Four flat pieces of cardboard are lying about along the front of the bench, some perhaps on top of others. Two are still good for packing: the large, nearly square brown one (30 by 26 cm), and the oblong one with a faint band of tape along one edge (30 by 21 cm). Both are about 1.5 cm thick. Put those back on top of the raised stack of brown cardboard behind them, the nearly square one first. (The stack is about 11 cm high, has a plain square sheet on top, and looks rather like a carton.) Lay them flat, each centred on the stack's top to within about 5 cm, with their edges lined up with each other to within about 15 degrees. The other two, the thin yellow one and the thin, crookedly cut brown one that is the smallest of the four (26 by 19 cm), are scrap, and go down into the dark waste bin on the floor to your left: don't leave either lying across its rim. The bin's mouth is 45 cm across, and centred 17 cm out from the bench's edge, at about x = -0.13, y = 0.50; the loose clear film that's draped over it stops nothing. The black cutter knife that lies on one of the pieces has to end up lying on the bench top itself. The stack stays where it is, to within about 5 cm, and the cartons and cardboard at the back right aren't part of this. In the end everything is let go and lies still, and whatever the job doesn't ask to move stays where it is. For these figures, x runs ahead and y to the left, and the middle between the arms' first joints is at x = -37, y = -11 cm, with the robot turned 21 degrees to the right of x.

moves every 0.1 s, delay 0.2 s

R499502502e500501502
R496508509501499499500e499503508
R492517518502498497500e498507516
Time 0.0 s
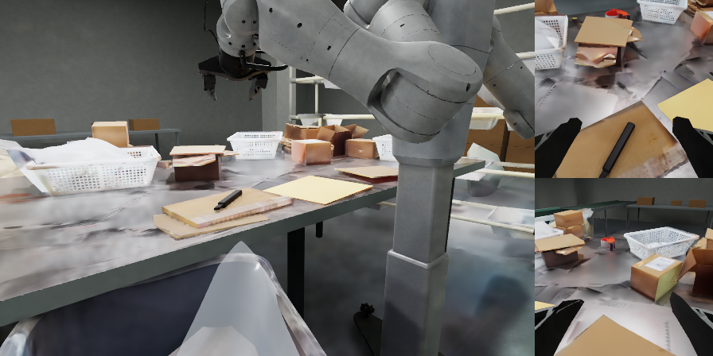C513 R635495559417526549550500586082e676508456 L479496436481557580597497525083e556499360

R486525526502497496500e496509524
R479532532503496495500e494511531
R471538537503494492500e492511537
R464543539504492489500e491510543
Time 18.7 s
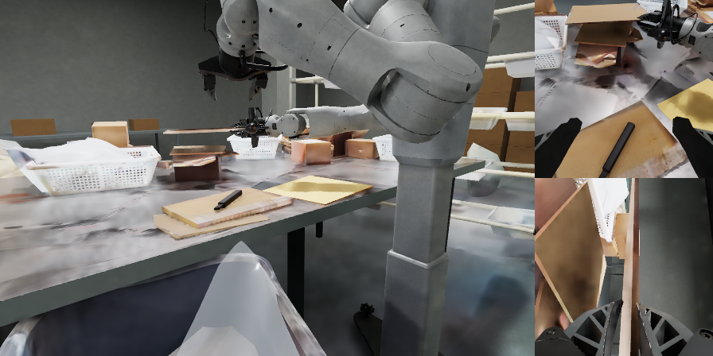C513 R461520550410507542493400503014e597504504 L479496436481557580597497525083e556499360

hold
hold
hold
hold
hold
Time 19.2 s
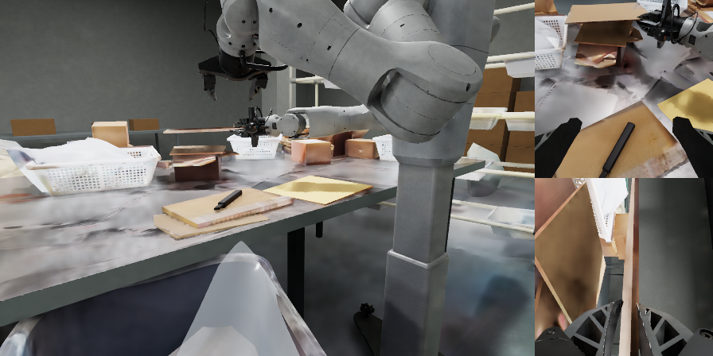C513 R461519550410507542493400503014e597504504 L479496436481557580597497525083e556499360

hold
R499506500
R499512501
R499515500
R499514501
R498512500
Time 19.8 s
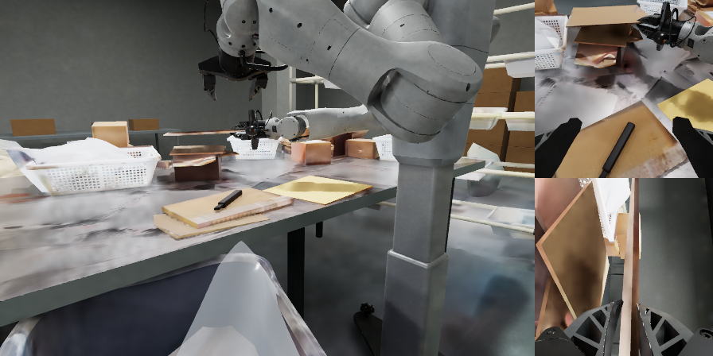C513 R461523551410507543493400503014e596504504 L479496436481557580597497525083e556499360

R499512501
R499513500
R499514501
R498514501
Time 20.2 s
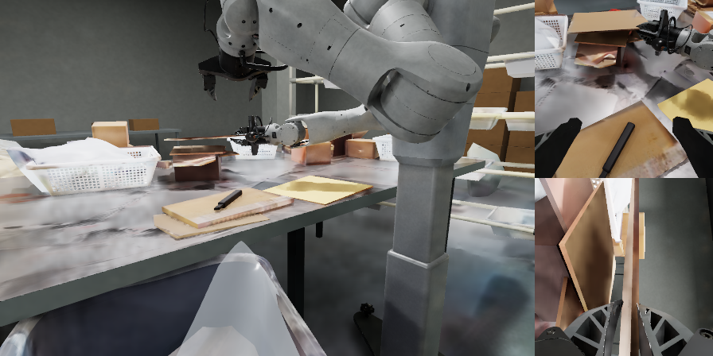C513 R461528551410507543493400503014e594503502 L479496436481557580597497525083e556499360

R498511501
R499506500500500500540
R500501500500500501540
R499499500500500501540
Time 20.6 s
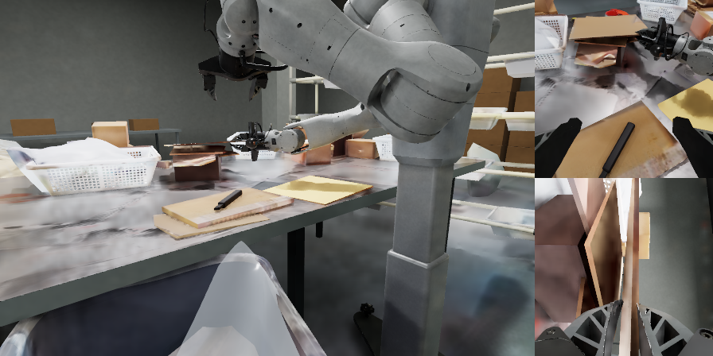C513 R460533551410508543493400503018e591501501 L479496436481557580597497525083e556499360

R499500500500500500530
R499500499500500500516
R500500500500500500506
hold
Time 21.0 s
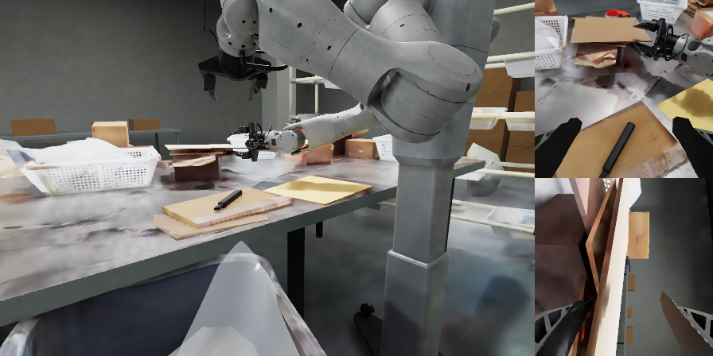C513 R460533551410507543494400503068e591501501 L479496436481557580597497525083e556499360

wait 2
R505501497
R510501494
R514503492
R514502492
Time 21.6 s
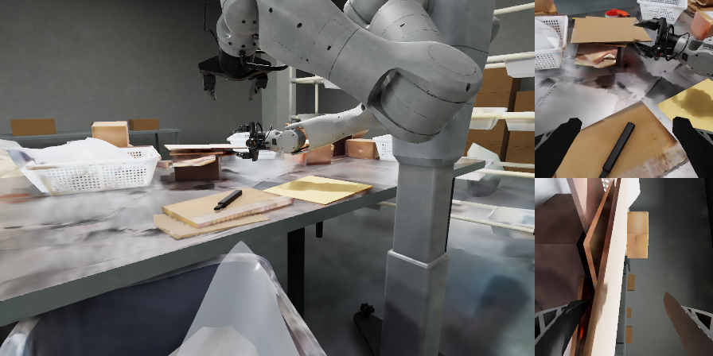C513 R461533551410507543494400503071e593502501 L479496436481557580597497525083e556499360

R513502492
R513502491
R513502491
R509502494
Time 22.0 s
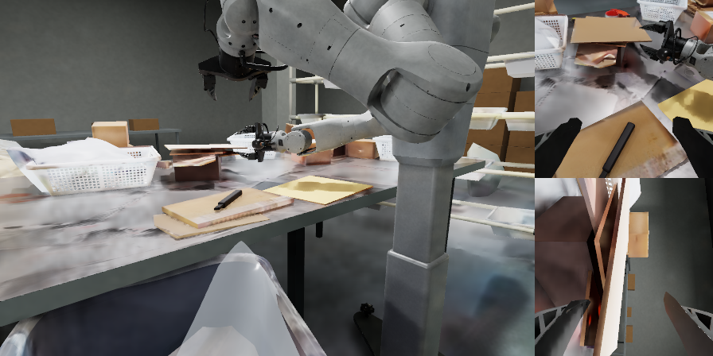C513 R467534548410507543494400503071e601508501 L479496436481557580597497525083e556499360

R509500497
R512497499500499499500
R515497500
R514495500499499499500
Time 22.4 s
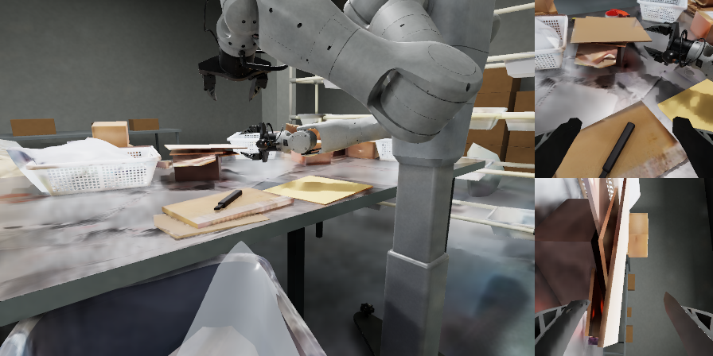C513 R471533547410507543494400503071e606511502 L479496436481557580597497525083e556499360

R514496499
R514495500500499500500
R514497500e517502508
R513496502499499499500e517500509
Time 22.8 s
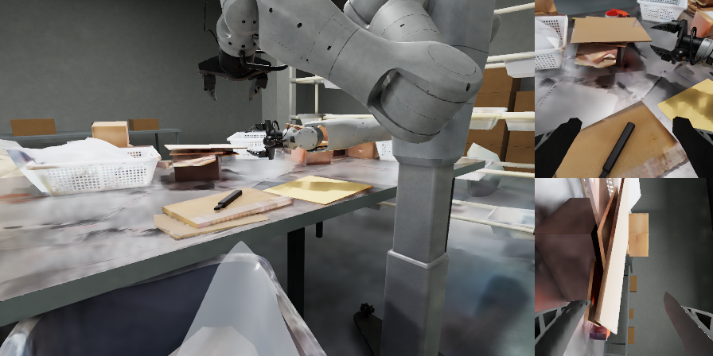C513 R477531547409508541492400503071e614513504 L479496436481557580597497525083e556499360

R512494502500498498500
R512492503
R513494504500499499500
R513494503499498499500
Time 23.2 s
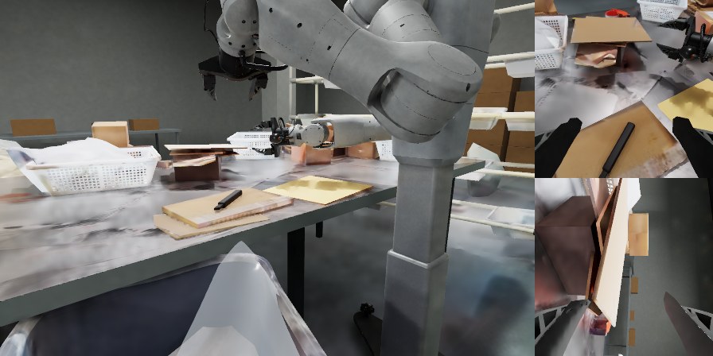C513 R482529548409510540491400503071e620513507 L479496436481557580597497525083e556499360

R513493504
R513493504500499499500
R509496502
R509496503499499499500
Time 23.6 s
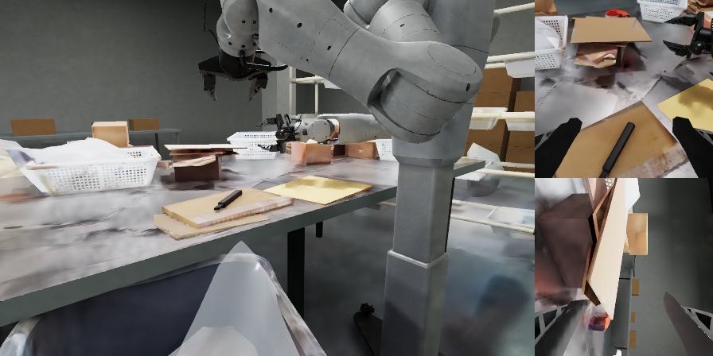C513 R487527550408511538490401504071e625513509 L479496436481557580597497525083e556499360

R511495503
R513493505500499499500
R513494503
R513494504500498499500
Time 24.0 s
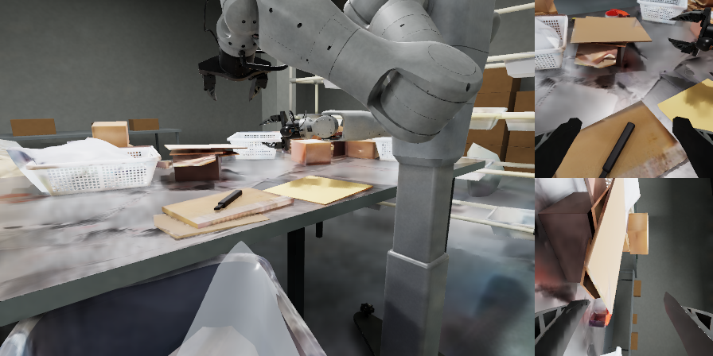C513 R491525552408512537488401504071e630513511 L479496436481557580597497525083e556499360

R513494503
R513493505499499499500
R509496502
R510495503500499499500
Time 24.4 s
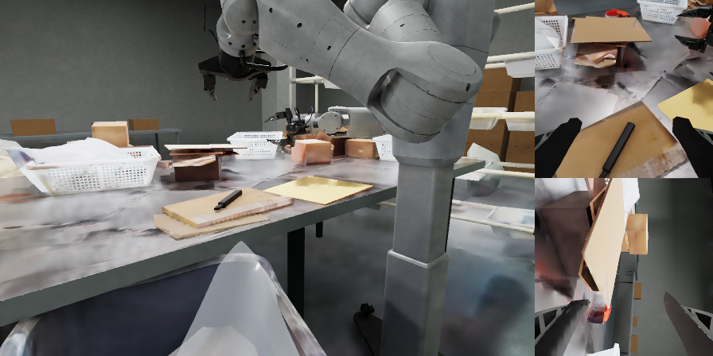C513 R496522553407514535487401504071e635512513 L479496436481557580597497525083e556499360

R511496503
R513494505500499498500
R513494504
R513492504500499499500
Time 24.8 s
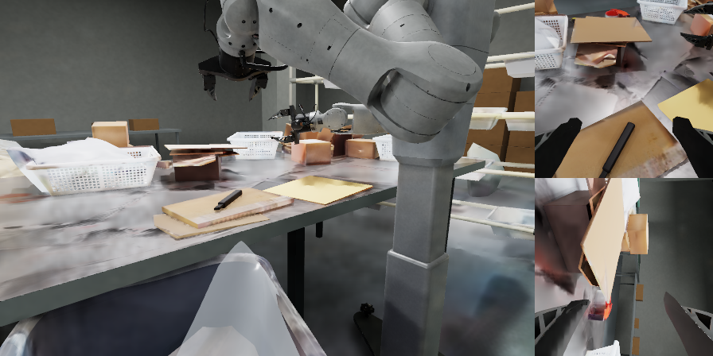C513 R500520555407515534485401504071e639510515 L479496436481557580597497525083e556499360

R513494503
R513494504500498499500
R509496503
R509495504
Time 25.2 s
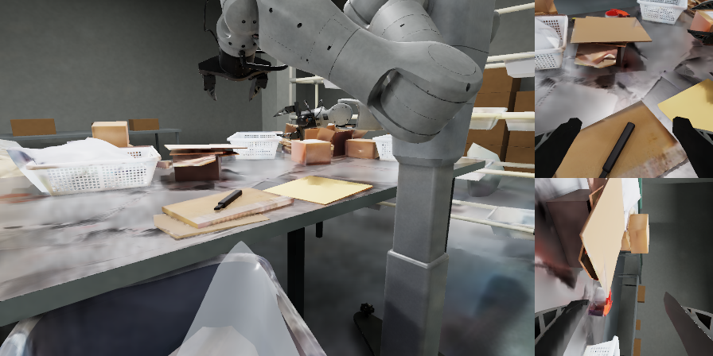C513 R505517556407517532484401504071e644509517 L479496436481557580597497525083e556499360

R511495502499499499500
R513495504
R513493505500499499500
R513494504500498498500
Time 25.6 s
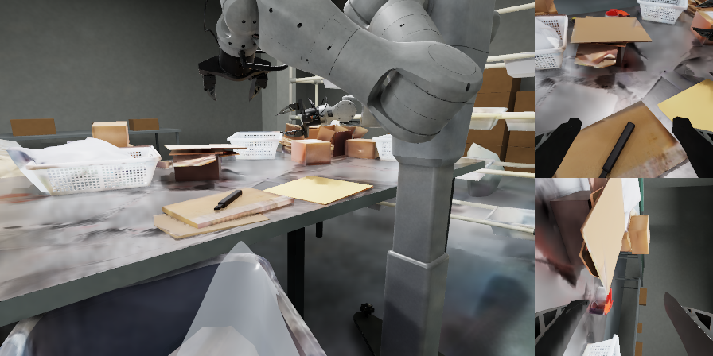C513 R509515558406518531483402505071e648507518 L479496436481557580597497525083e556499360

R513494504
R513493504500499499500
R509496502
R510496503500499499500
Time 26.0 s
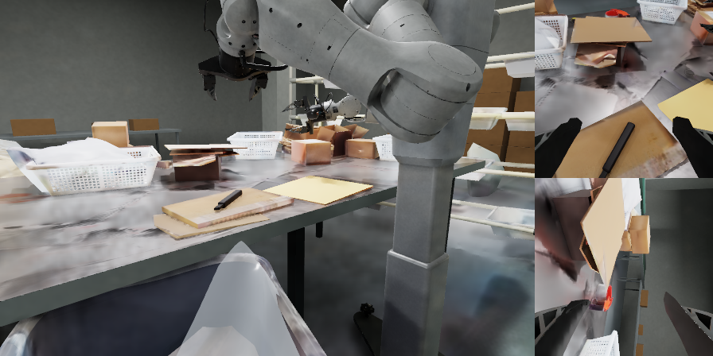C513 R514512560406520529481402505071e653504519 L479496436481557580597497525083e556499360

R511496502
R513494505500499498500
R513494504
R513493505500499499500
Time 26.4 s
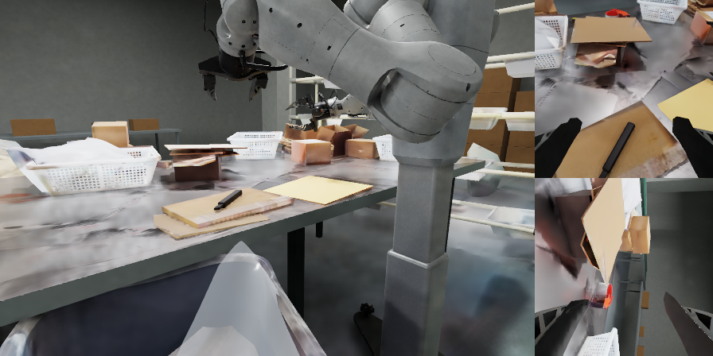C513 R519510561406521527480402505071e657502520 L479496436481557580597497525083e556499360

R513494504
R513494504499499499500
R509496502
R509495503500499499500
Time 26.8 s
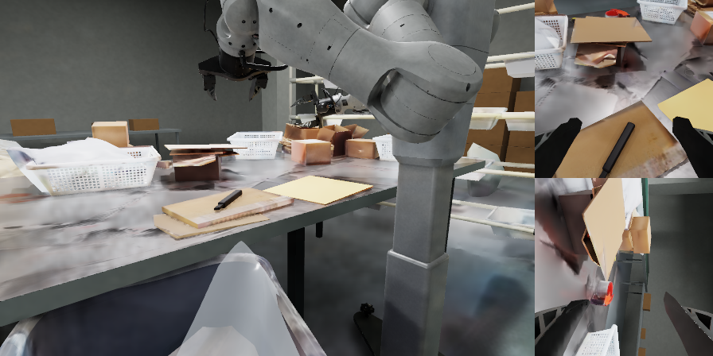C513 R524508563406522526478402505071e661499521 L479496436481557580597497525083e556499360

R512495503500498498500
R514494505
R513494504500499499500
R512494503
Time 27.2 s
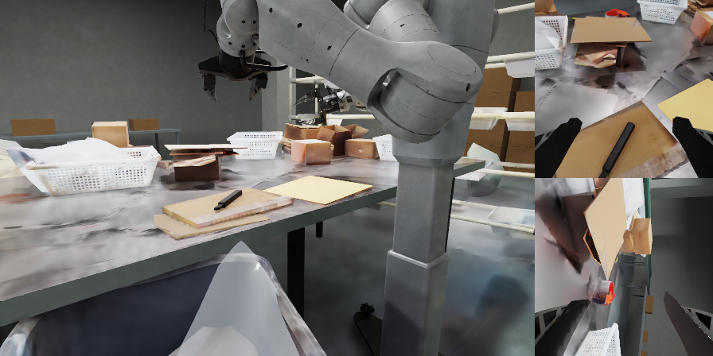C513 R528505565406524524477403505071e665496522 L479496436481557580597497525083e556499360

R513494504500499498500
R513495504
R509496503
R509496502500499499500
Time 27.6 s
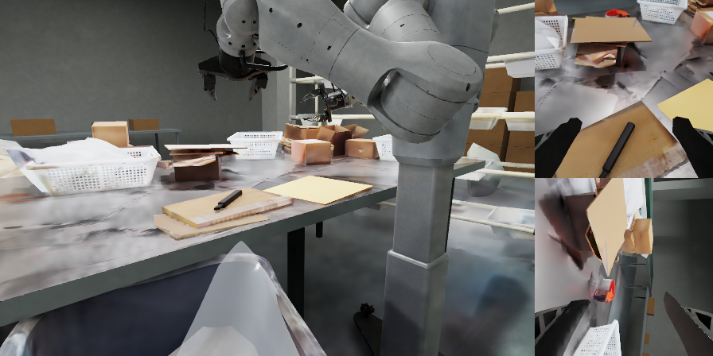C513 R533503567406525523475403505071e669493523 L479496436481557580597497525083e556499360

R511494502499498499500
R513493505
R513494505500499499500
R513494504500498498500
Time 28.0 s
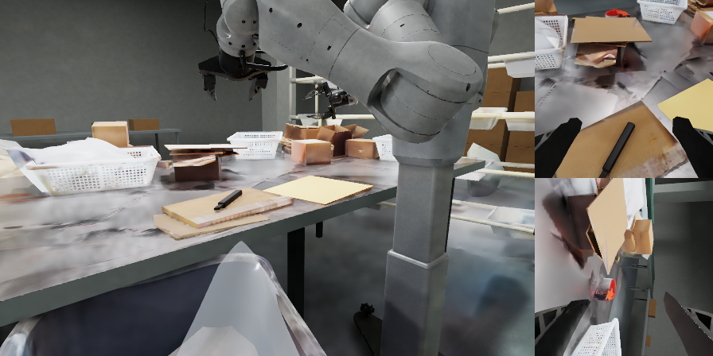C513 R537500568406526521474404506071e672489523 L479496436481557580597497525083e556499360

R513494504
R513494505500499499500
R509496502
R509496504500499499500
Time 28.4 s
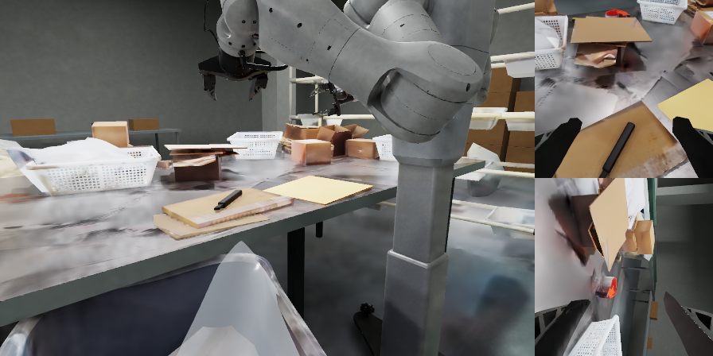C513 R542498570406528519472404505071e676485523 L479496436481557580597497525083e556499360

R511496504
R514494506500499498500
R514495505
R514495506
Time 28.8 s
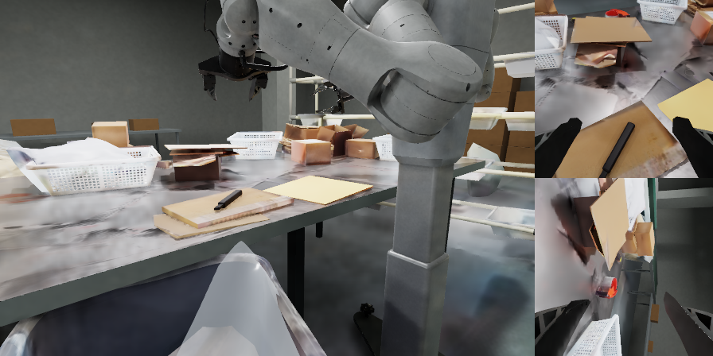C513 R546496571406529517471404505071e679481523 L479496436481557580597497525083e556499360

R513495505500499499500
R512495505
R510496505500499498500
R509497504
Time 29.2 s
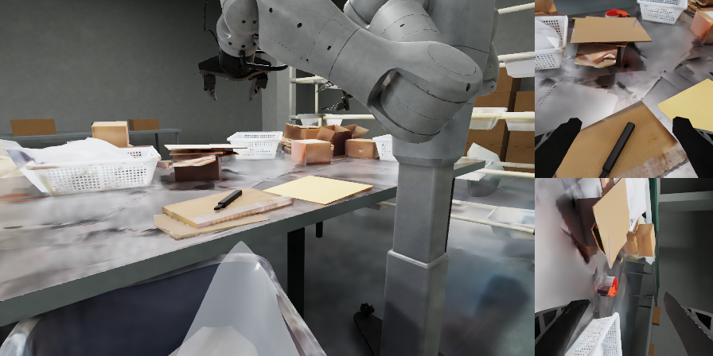C513 R551493573406530516470405505071e682476523 L479496436481557580597497525083e556499360

R509496505
R509496504
R508497503500499499500
R507498503
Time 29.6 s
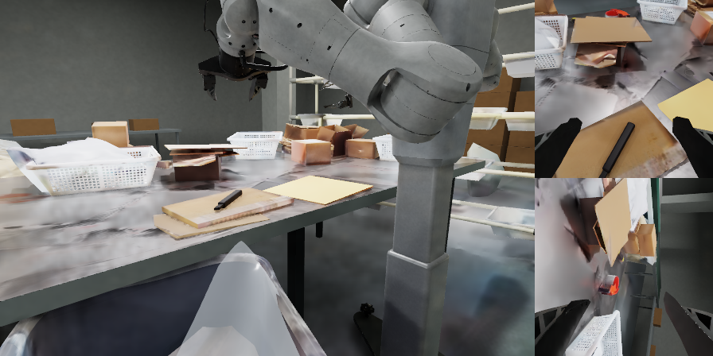C513 R554491574406532515469405505071e684473523 L479496436481557580597497525083e556499360

R507498504
R506498503
R505498502
R505498502499500499500
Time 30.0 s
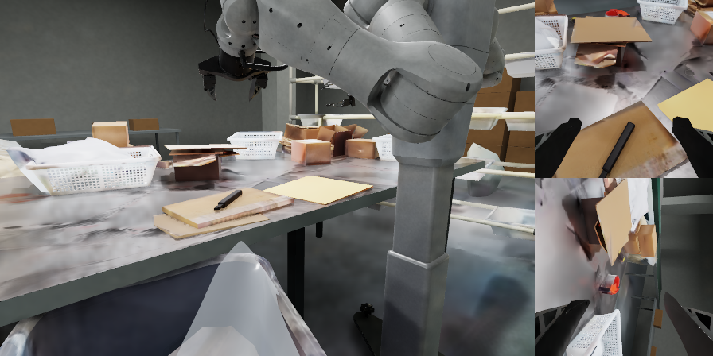C513 R557490575406532514468405504071e685470523 L479496436481557580597497525083e556499360

R505498502
R504499502
R504499502
R504499501500499499500
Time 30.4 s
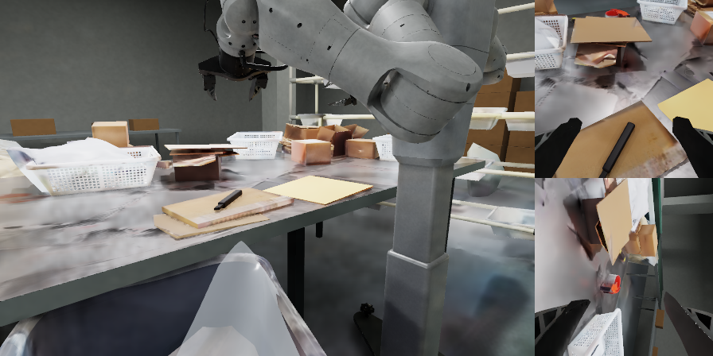C513 R559489576407533513467406505071e686468523 L479496436481557580597497525083e556499360

R504499502
R504498503
R504498502
R504498502
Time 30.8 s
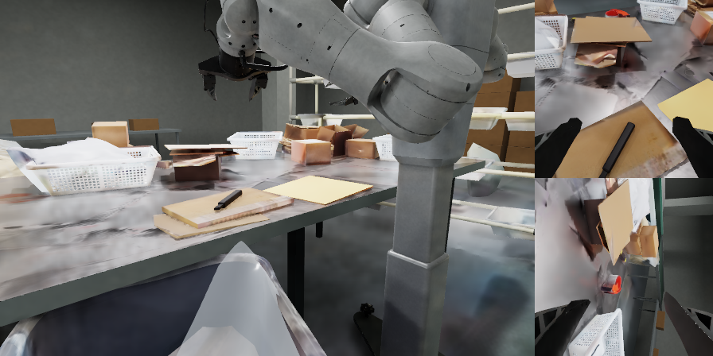C513 R560489576407534513467406505071e687466522 L479496436481557580597497525083e556499360

R504499501
R504499502
R504500502
R502500501
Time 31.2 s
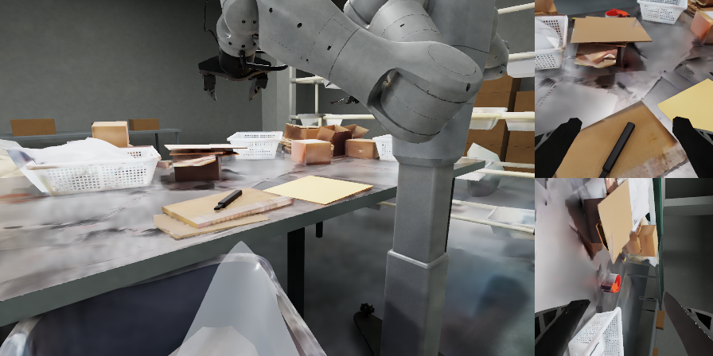C513 R561488577407534513467406505071e688464522 L479496436481557580597497525083e556499360

hold
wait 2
L499502502e498500500
L496509508499503499500e492500501
L494518517498506499500e483500502
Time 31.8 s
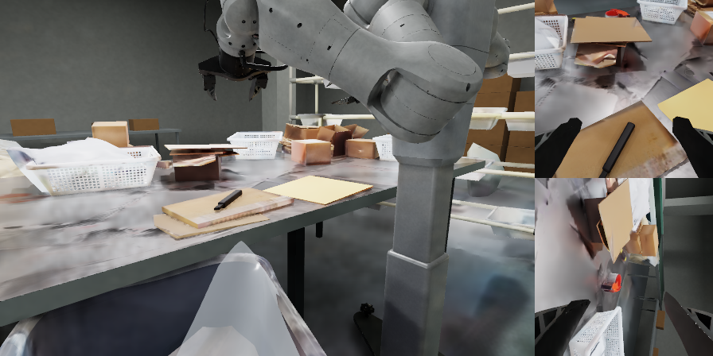C513 R562488577407534513466406505071e688463522 L479496436481557580597497525083e555499360

L491526525497508499500e476500504
L491535531495510499500e470499505
L492543534493512499500e465497506
L495549535491513499500e463495508
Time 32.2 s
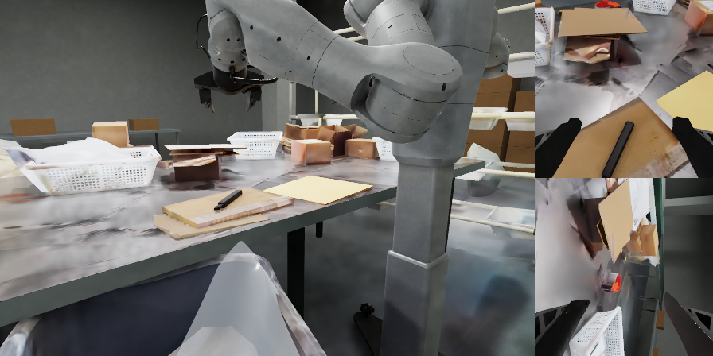C513 R562488577407534513466406505071e688463522 L476505443488561579598497517083e548498361

L498555531488513500500e462493509
L500558525486513501500e463491509
L501558517485513502500e465489509
L500555508485512503500e468488508
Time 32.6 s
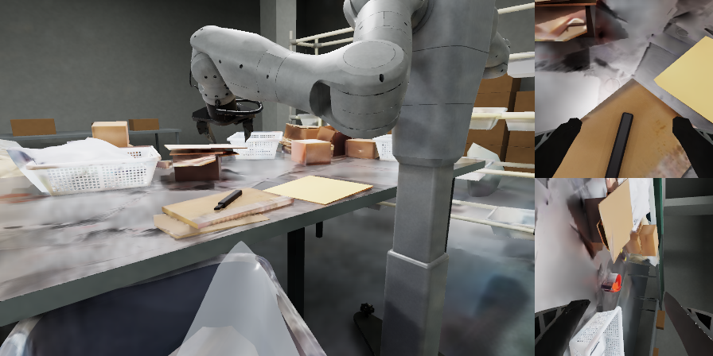C513 R562488577407534513466406505071e688463522 L474527456502572570600497500083e535496363

L499550500486511504500e473487507
L498542495487509504500e478488506
L498531493490507503500e483491505
L497517495494504502500e490494504
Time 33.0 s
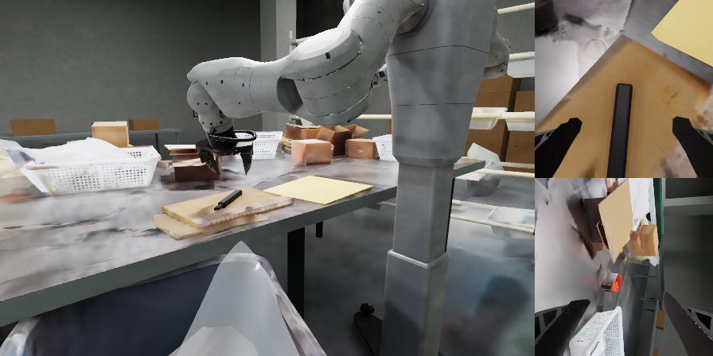C513 R562488577407534513466406505071e688463522 L474549458509584553599499484083e524492366

L498507497e496498502
L498501500
hold
hold
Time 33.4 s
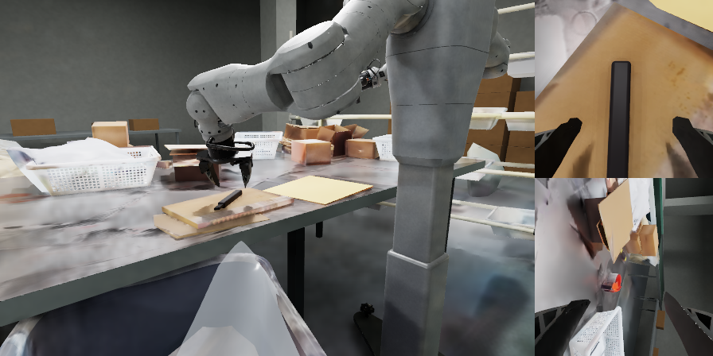C513 R562488577407534513466406505071e688463522 L474555457510588546598500480083e520490367

hold
hold
L499501500500500500475
L499503500500501500475
L500503500500501500486
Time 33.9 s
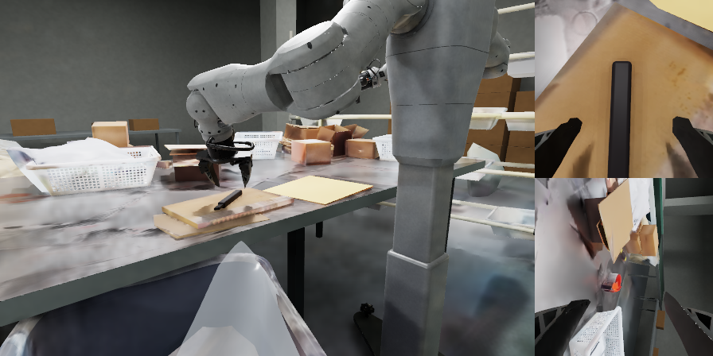C513 R562488577407534513466406505071e688463522 L474555457510588546598500480077e520490367

L500503500
L500502500
L500503501
L500503501
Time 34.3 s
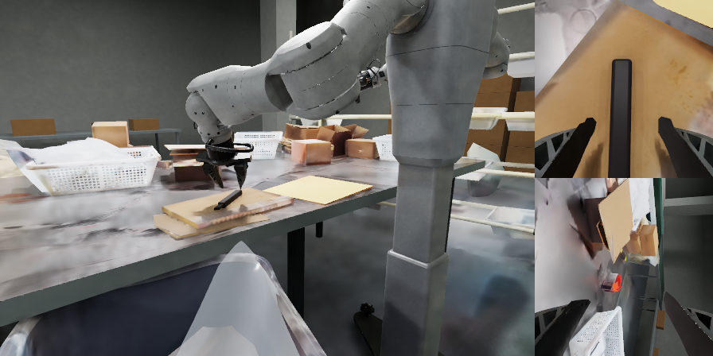C513 R562488577407534513466406505071e688463522 L474556457510588546598500479059e519490367

L500503501
L500503501501501500500
L501503501
L501503500
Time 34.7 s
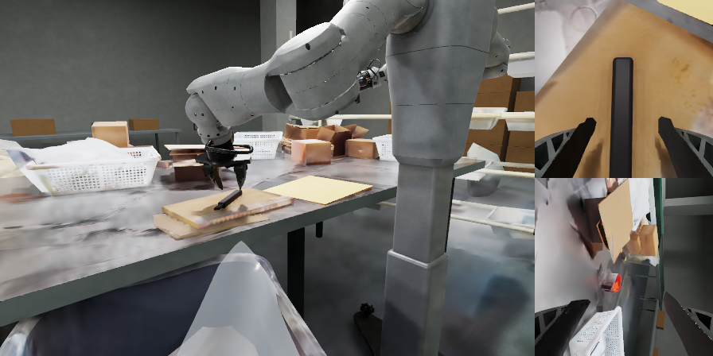C513 R562488577407534513466406505071e688463522 L473557457510588546598500478059e519490367

L501503501
L500504501
L501503501500501499500
L501503501
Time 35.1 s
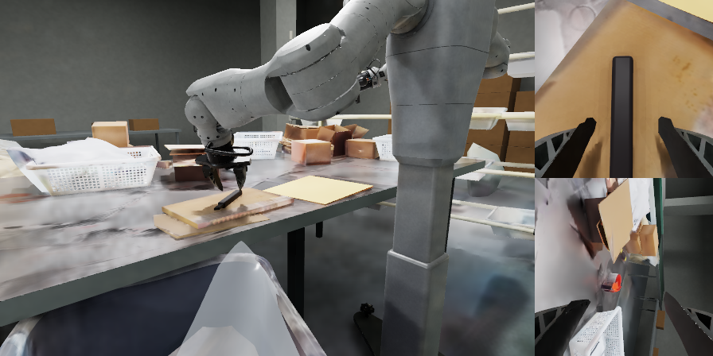C513 R562488577407534513466406505071e688463522 L473558457510588546598500478059e519490368

L501503501
L500503500
L500503500
L500503501
